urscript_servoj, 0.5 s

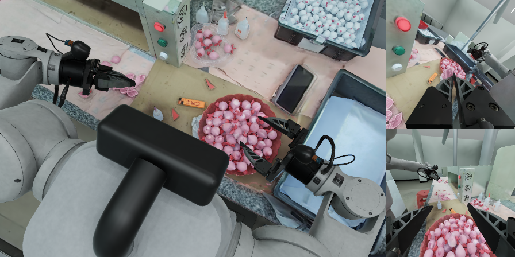R joints -121 -62 109 -120 21 6 81, 252 -105 219, 20 96 -20, 98 -21 -2, 82. L joints 143 -51 -127 -116 -48 30 -72, 232 220 214, 37 -89 -28, -68 -46 58, 4. Camera 46 -49 875, 22 11 -97, 45 -89 0
servoj([-2.1052, -1.0818, 1.9044, -2.0945, 0.3732, 0.1125, 1.4054]) # right
rq_move(0) # right
servoj([2.5026, -0.8897, -2.2125, -2.0222, -0.8372, 0.5201, -1.2492]) # left
rq_move(243) # left

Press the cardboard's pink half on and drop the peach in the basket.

servoj([-1.6824, -1.1920, 1.3513, -1.8072, 0.3856, -0.1591, 1.4316]) # right
servoj([2.5562, -1.0364, -2.1631, -2.0175, -1.1282, 0.6015, -1.2973]) # left
rq_move(255) # left
